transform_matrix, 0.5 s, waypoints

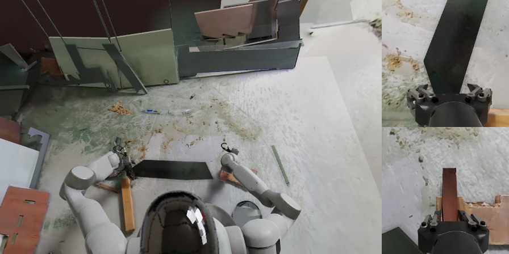R 454 -282 44, 24 -13 -96, -47 -88 1, 41. L 454 311 21, 6 -27 -96, -98 -22 0, 96. Camera 35 -21 1541, 42 -2 -91, -6 -100 -1
right matrix: 0.849 -0.473 0.237 0.454 -0.453 -0.881 -0.135 -0.282 0.273 0.007 -0.962 0.044; gripper: 0.041
left matrix: 0.209 -0.976 0.056 0.454 -0.938 -0.216 -0.272 0.311 0.278 0.005 -0.961 0.021; gripper: 0.096

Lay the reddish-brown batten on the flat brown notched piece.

right matrix: 0.848 -0.475 0.237 0.454 -0.455 -0.880 -0.136 -0.281 0.273 0.008 -0.962 0.042; gripper: 0.000
left matrix: 0.213 -0.975 0.059 0.455 -0.936 -0.221 -0.274 0.311 0.280 0.003 -0.960 0.011; gripper: 0.097
